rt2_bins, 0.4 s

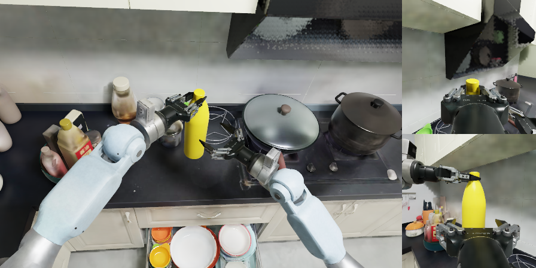R 584 -113 390, 71 70 -1, 70 -71 0, 104. L 629 -77 504, 72 -68 -11, -69 -73 0, 31. Camera 1 2 1070, 64 -10 -76, -6 -100 7

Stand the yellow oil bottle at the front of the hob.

0 138 137 128 128 128 128 0 115 115 128 128 128 125 255
